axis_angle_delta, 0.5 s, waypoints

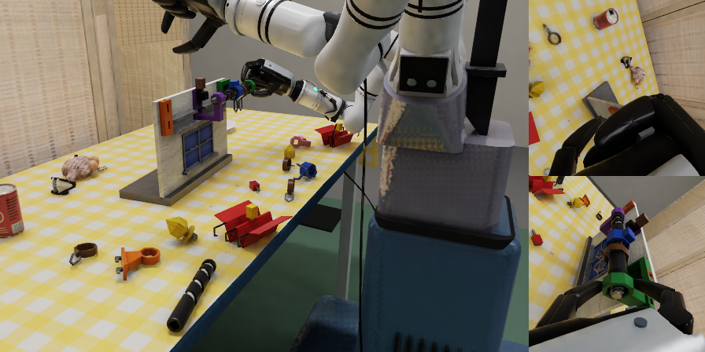R 430 -160 194, 24 94 -25, 68 3 74, 32, tips -7 74 133, -6 128 141, -14 89 85, -32 88 81, -51 93 79. L 364 265 338, 66 -14 -73, 66 -36 66, 32, tips 13 68 134, 15 123 141, 20 86 84, 37 87 77, 55 94 72. Camera -49 878 391, 36 -86 -35, -92 -39 0

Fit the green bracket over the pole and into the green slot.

right position: 0.0 0.4 0.0; rotation: 0.58 -0.24 0.78 0.6; gripper: 0.0; thumb: 0.0 -0.1 0.0; index: 0.0 -0.1 0.0; little: 0.0 0.0 0.0
left position: 0.0 0.1 -0.1; rotation: 0.65 0.27 -0.71 0.1; gripper: 3.3; thumb: 0.0 0.1 0.0; index: 0.0 0.0 0.0; little: 0.0 0.0 0.0
